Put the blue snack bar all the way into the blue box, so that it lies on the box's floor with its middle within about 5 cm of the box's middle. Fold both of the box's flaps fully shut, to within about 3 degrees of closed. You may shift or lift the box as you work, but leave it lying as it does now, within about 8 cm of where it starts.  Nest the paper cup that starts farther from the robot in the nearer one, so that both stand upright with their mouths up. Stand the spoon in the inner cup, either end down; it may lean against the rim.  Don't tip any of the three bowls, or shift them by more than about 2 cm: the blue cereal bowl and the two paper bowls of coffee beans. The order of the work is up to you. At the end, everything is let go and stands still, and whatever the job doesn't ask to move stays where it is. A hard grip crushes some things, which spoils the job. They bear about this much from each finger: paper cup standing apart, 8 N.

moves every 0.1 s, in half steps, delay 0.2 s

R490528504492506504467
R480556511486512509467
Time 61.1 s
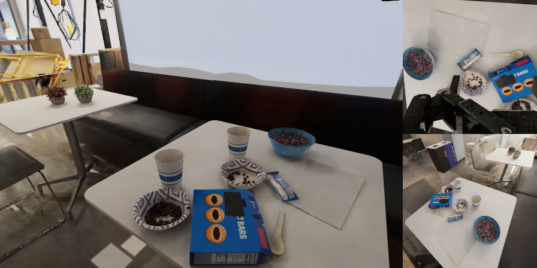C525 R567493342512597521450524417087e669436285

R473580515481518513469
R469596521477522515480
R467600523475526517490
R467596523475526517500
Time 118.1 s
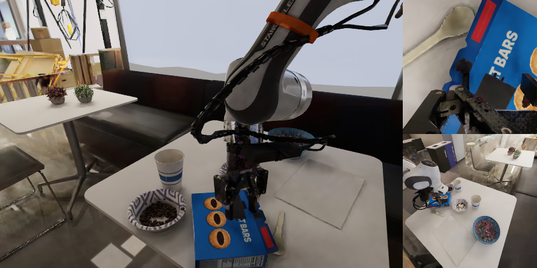C525 R522600349498595470413483454066e591450331

R506494508
R502496510
R500496510
R501500512
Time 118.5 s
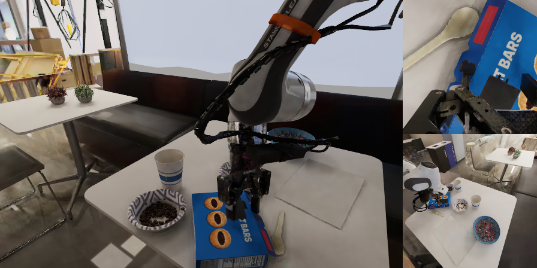C525 R523601349497595470413482454066e591449332

R499504512
R497508512
R497508512
R497508512
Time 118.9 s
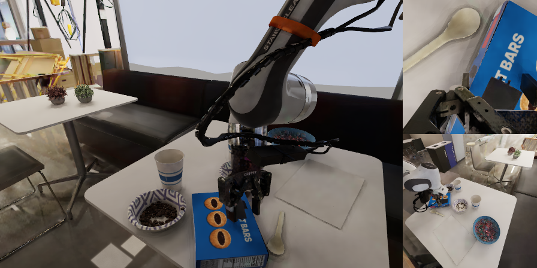C525 R523602348497595470413482454066e591450332

R497506512
R497506512
R497508512
R497508512
R497508512
R497506512
R497506512
R497506512
R497508512
R497508512
R497508512
R497506512
R506502508500498502500
R512498505500494502500
R516498503500492502500
R516502505498494504500
R518508507
R516510507
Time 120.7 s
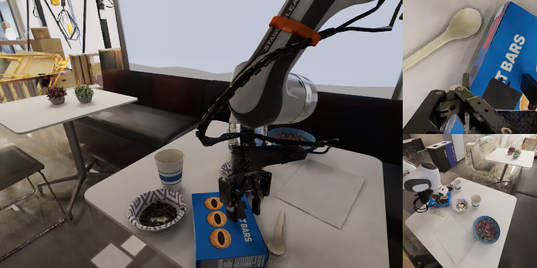C525 R523602348496595469415481452066e591450332

R509508512
R501500514
R501502512
R497502512495502512495
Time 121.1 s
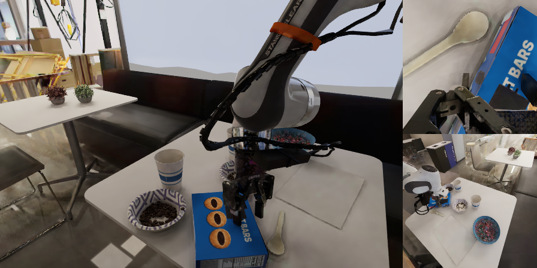C525 R526604348497595469416481450066e591450333

R494502510491502518495
R494502510491504520491
R496502510493504516500
R497500512496502510500
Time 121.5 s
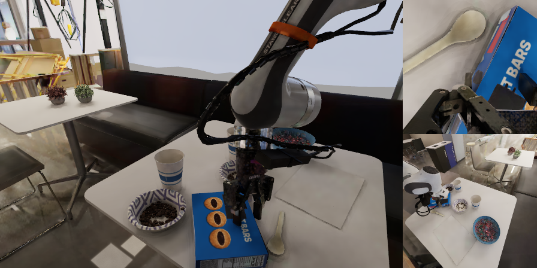C525 R525604347492594466417475451060e592450335

R496502510498502506500
R496502510
R496502510
R496502510
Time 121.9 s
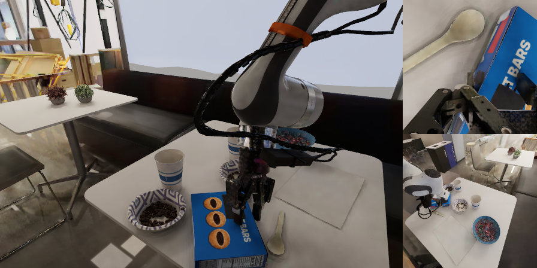C525 R525604347487592463418469452056e593450337

R496502510
R496500510
R496500510
R496500510
R496500510
R496500510
R496500510
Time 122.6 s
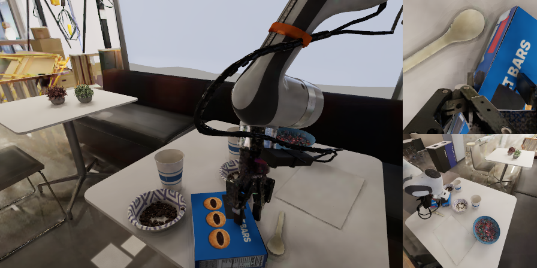C525 R525604347487592463418469452056e593450338

R496500510
R496500510
R500486510502502502531
R504470510502502502531
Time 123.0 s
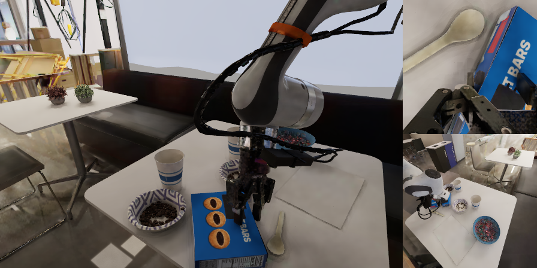C525 R525604347487592462418469452056e593450338

R504436510494514498529
R502398510488526495519
R485384529482538491510
R470380547476544489500
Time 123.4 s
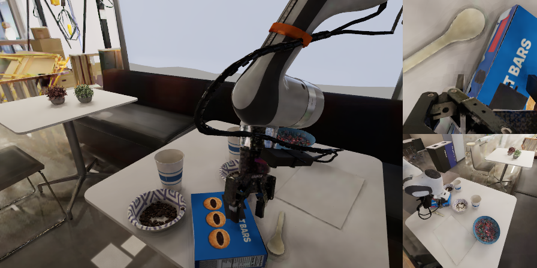C525 R525603348486592463417469454082e594450338

R457400566475542487500
R447424576475540487500
R451448570480534489500
R447462570479532487500
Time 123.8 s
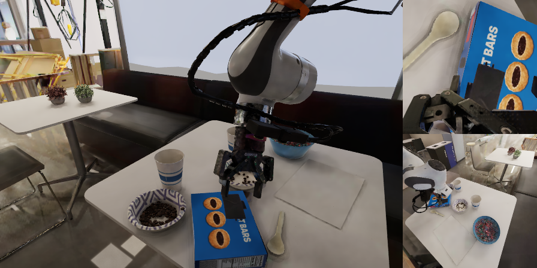C525 R519590355482588456408469477087e598447338

R443470571477532487500
R445472566479530487500
R441470573479532487500
R437466577477534487500
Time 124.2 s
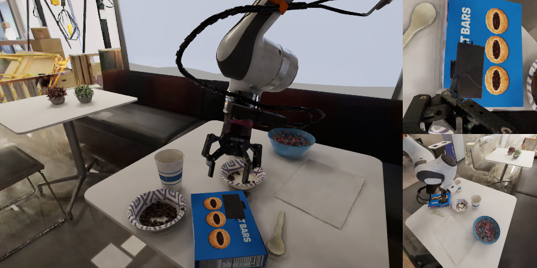C525 R513587363479586453404472492087e596450342

R441464571480530489500
R439464575478530489500
R437462577477532487500
R443464571480530489500
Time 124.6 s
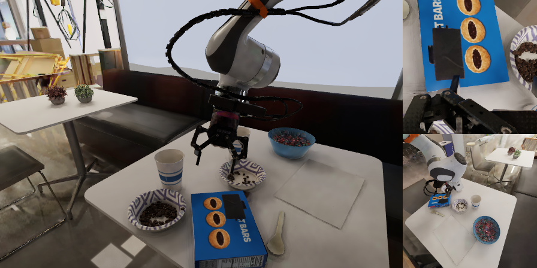C525 R504585374474582449403477511087e593457348

R441464575480530489500
R439462577477532487500
R443462571477530487500
R445462572480528489500
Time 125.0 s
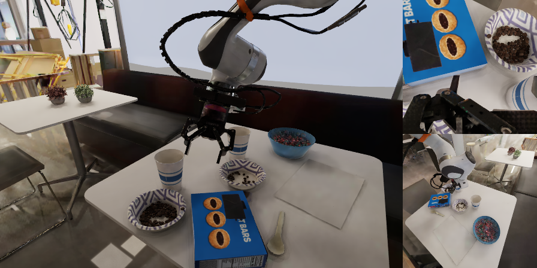C525 R497583383470579447405481525087e590463352

R449464566481526489500
R455466560481524489500
R460466552484520491500
R472468539488514493500
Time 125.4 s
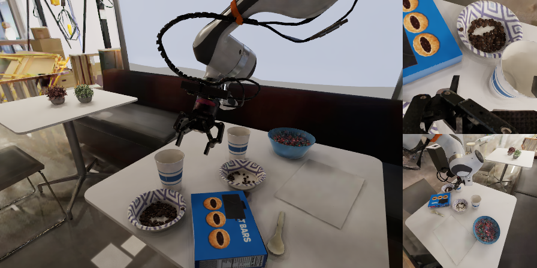C525 R489581392465576445409488540087e588471357

R479476531488512493500
R485482525488512491500
R489486520488514491500
R491488518488512493500
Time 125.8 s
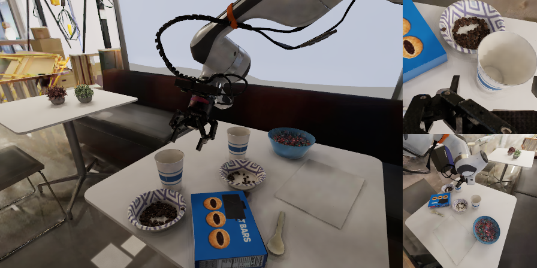C525 R484581397462574444413492548087e587478360

R493486518490512492500
R493484518490510492500
R493482518490510492500
R495478514492508492500
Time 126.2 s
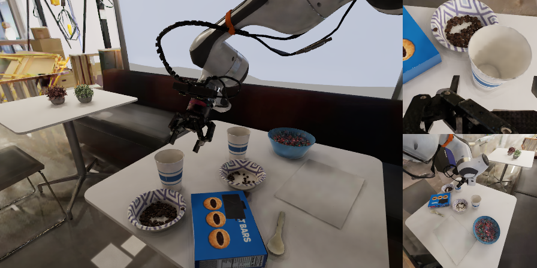C525 R482584399460573444416495554087e586482361

R498474510492506494500
R502470506494502494500
R504468506494502496500
R504468506496500496500
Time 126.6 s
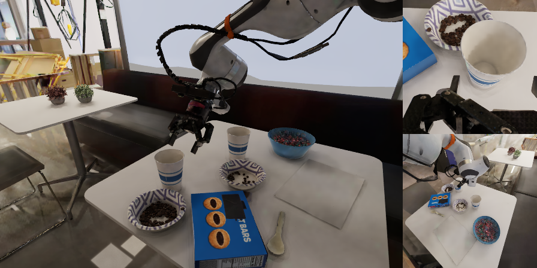C525 R481586400459572444418498557087e585484362

R504468504496500496500
R504472504
R506480502
R506490500
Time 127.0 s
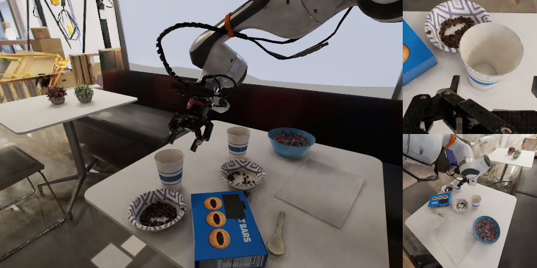C525 R481583401459572443418499558087e585485362

R506496498
R504498496
R504498496
R504498496
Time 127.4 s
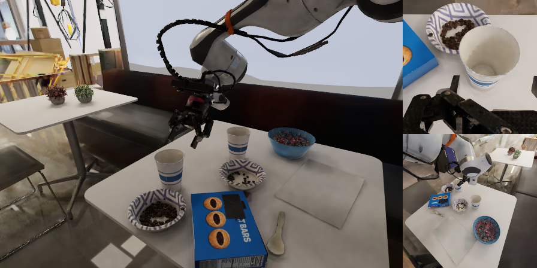C525 R481582402460571443418500558087e586485363

R504498496
R504500496
R504500496
R504502496
R504502498
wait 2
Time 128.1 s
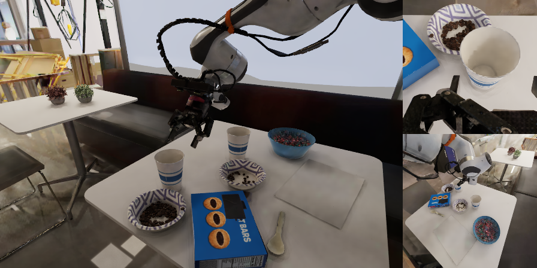C525 R481581401460571442418500558087e586484362

hold
hold
hold
hold
